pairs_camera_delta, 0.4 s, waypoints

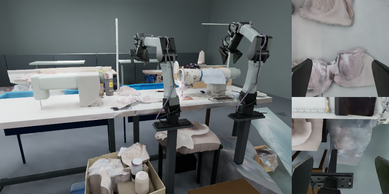R 602 -256 1283, -13 70 70, 96 -9 27, 86. L -54 -249 1345, -19 29 94, 97 -7 22, 83. Camera 438, 0 -96 -29

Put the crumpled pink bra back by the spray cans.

R: position x=+0 y=+0 z=+0 grip=+1 | L: position x=-17 y=-5 z=+41 rotation rx=+3.1 ry=-2.1 rz=+0.0 grip=+1
